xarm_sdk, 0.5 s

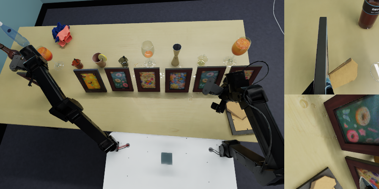R 255 -244 166, 32 13 -94, 87 -44 23, 82. L 350 728 234, 4 77 -63, 99 -10 -6, 13. Camera -14 11 943, 33 14 -93, 5 -99 -13
right.set_servo_cartesian([255.1, -244.1, 166.3, 166.1, -14.8, 67.0])
right.set_gripper_position(792)
left.set_servo_cartesian([349.7, 727.5, 233.8, -174.8, -50.5, 80.4])
left.set_gripper_position(123)

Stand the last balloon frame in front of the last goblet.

right.set_servo_cartesian([236.9, -317.7, 135.0, 174.9, -8.0, 55.2])
right.set_gripper_position(793)
left.set_servo_cartesian([362.4, 755.4, 200.4, -159.2, -51.6, 72.6])
left.set_gripper_position(0)
